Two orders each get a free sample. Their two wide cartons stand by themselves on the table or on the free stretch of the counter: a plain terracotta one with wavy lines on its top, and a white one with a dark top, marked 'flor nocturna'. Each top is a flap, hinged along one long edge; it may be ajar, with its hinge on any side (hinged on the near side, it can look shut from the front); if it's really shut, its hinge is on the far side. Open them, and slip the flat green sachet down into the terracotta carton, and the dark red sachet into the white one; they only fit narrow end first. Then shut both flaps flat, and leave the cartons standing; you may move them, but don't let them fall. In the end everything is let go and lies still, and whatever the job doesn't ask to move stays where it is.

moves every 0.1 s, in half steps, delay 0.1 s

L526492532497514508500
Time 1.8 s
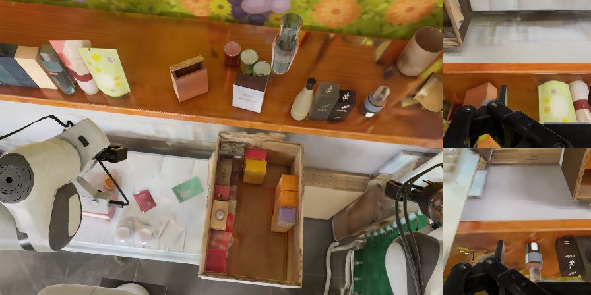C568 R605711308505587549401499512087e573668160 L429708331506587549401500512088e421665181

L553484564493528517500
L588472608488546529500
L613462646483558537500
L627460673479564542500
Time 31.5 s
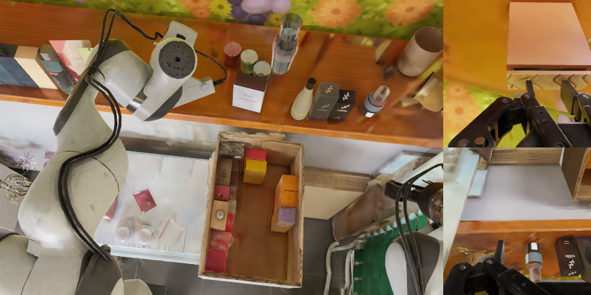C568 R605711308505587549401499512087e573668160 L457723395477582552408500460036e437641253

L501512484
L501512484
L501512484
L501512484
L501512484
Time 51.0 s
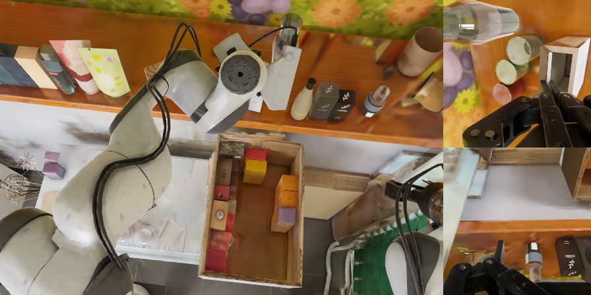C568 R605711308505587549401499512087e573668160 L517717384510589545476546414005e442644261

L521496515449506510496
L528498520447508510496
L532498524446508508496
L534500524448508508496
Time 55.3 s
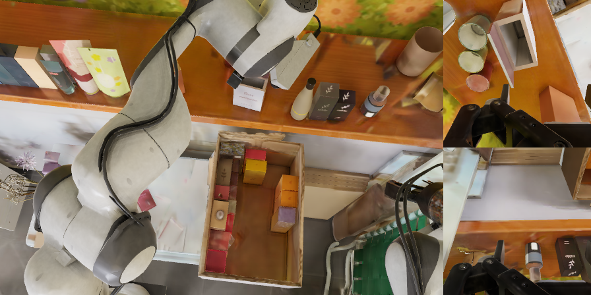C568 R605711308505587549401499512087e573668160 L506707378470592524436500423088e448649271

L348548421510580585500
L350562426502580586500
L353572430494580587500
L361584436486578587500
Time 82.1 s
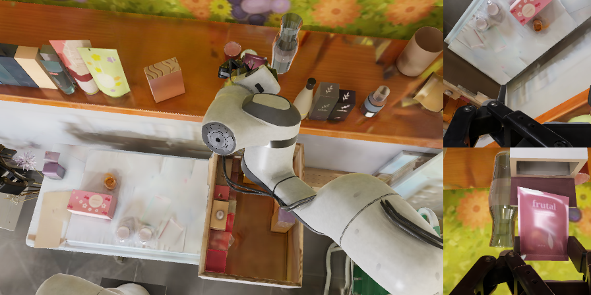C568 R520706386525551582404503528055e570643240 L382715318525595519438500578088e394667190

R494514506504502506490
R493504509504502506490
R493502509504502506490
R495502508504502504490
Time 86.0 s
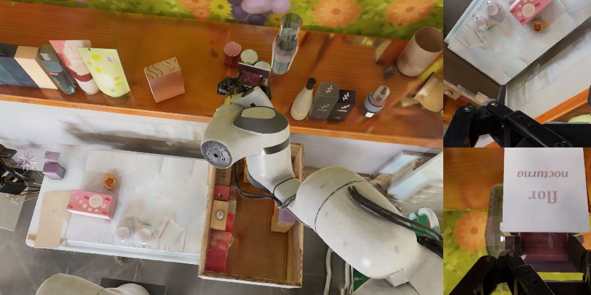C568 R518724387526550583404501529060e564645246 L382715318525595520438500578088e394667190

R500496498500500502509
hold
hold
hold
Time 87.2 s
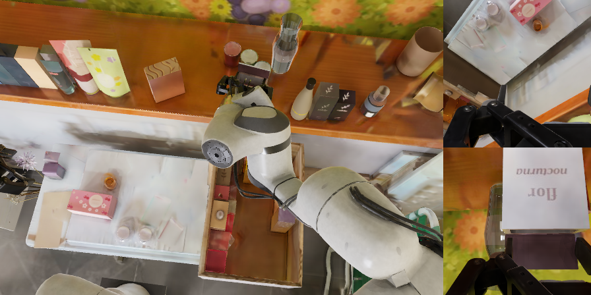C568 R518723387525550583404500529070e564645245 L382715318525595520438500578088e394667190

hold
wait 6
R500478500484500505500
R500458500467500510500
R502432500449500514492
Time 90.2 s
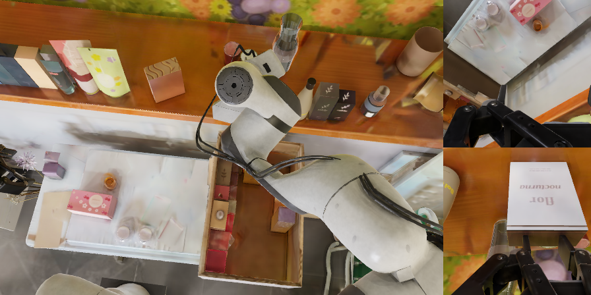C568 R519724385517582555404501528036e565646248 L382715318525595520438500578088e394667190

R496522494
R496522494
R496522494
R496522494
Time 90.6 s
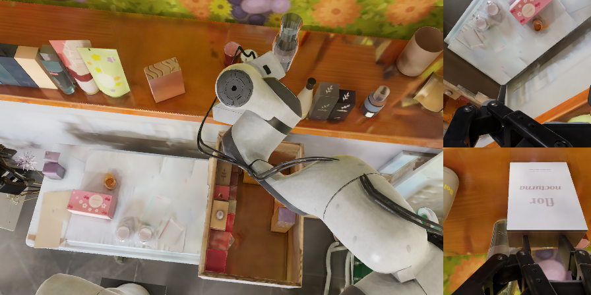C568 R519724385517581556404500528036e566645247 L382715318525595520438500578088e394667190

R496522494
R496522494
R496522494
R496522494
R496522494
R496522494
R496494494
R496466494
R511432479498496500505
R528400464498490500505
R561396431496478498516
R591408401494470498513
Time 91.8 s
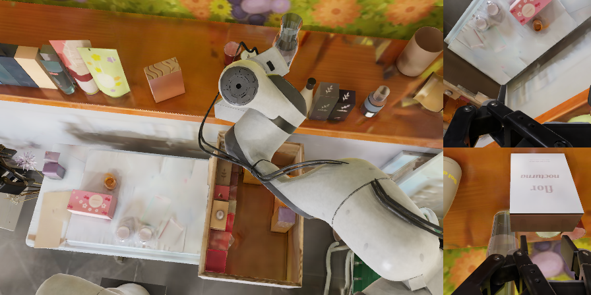C568 R521713383514580558403499525044e571644242 L382715318525595520438500578088e394667190

R616428377492462499522
R627440367492458499513
R625446363494456502524
R619448363496454504517
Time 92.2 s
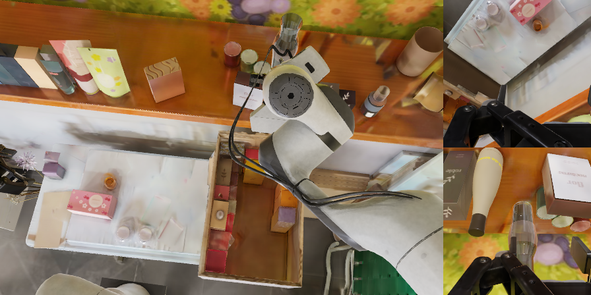C568 R538702368507581558400502509069e588641225 L382715318525595520438500578088e394667190

R603454374496456504519
R592458385496458504510
R556476418496470504509
R530490448494480502500
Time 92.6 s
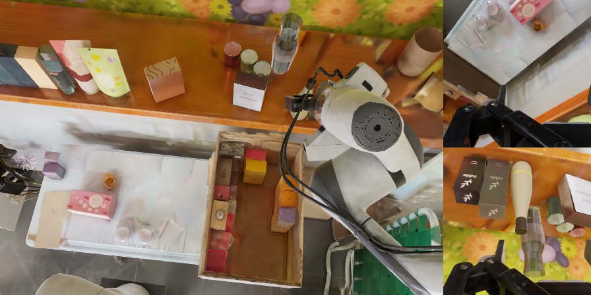C568 R554693352495580560401501490088e605645207 L382715318525595520438500578088e394667190

R508502473494488502500
R499508490492494501500
R498508500492496501500
R498506502492496501500
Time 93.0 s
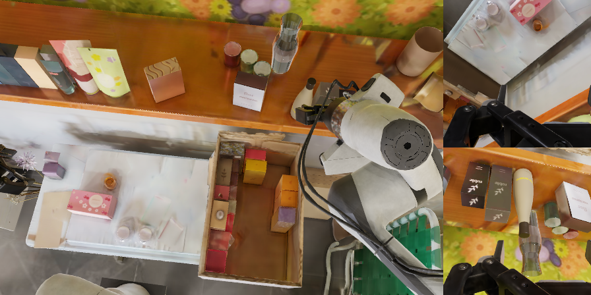C568 R555694349493580559401500487088e609647203 L382715318525595520438500578088e394667190

R498502504494496500500
R498502504494496500500
R498500504494496500500
R498500506494496500500
R498500506494496500500
R498500506494496500500
R498500506494496500500
R498500506494496500500
R500498506494498498500
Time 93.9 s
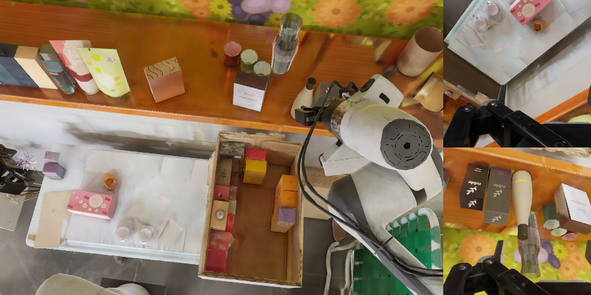C568 R554694349492581559401500486088e609647203 L382715318525595520438500578088e394667190

R503498508
R501496508
R498496506
R498496506
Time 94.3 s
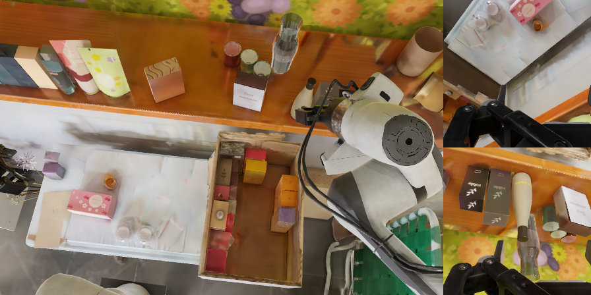C568 R555695349492581558401500486088e609646203 L382715318525595520438500578088e394667190

R498494506
R500494504
R500494504
R500494504
R500494504
R500494504
R498496504
R498498504
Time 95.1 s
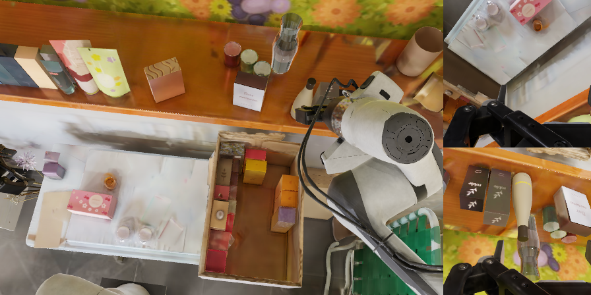C568 R555694349492582557401500486088e609646204 L382715318525595520438500578088e394667190

hold
hold
hold
hold
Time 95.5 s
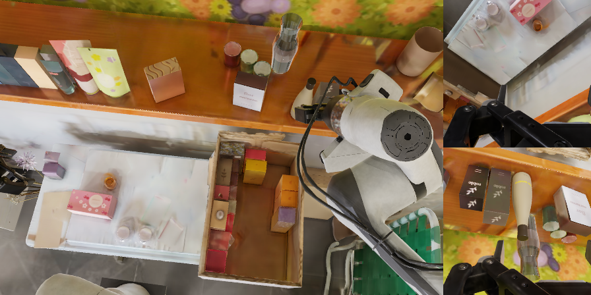C568 R554694350492582557401501486088e609646204 L382715318525595520438500578088e394667190

hold
hold
hold
hold
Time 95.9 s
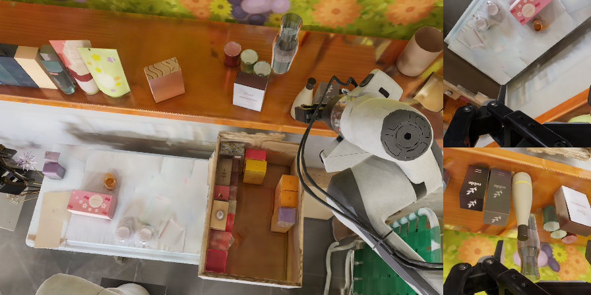C568 R554694350492582557401500486088e609646204 L382715318525595520438500578088e394667190

hold
hold
hold
hold
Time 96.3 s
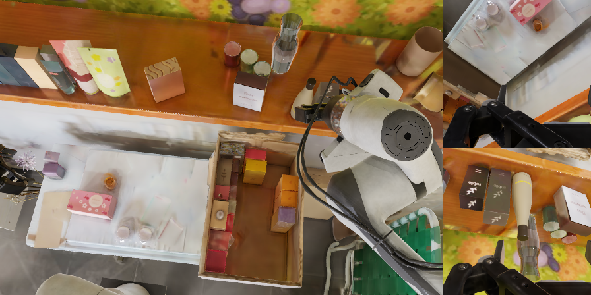C568 R554694350492582557401500486088e609646204 L382715318525595520438500578088e394667190

hold
hold
hold
hold
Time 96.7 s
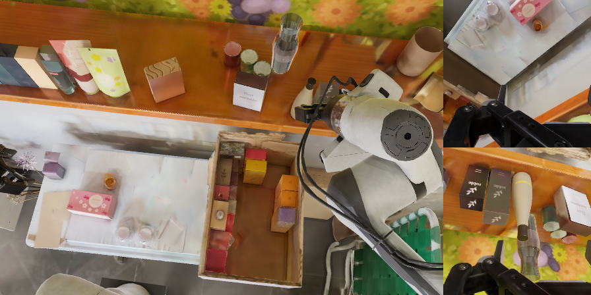C568 R554694350492582557401500486088e609646204 L382715318525595520438500578088e394667190

done
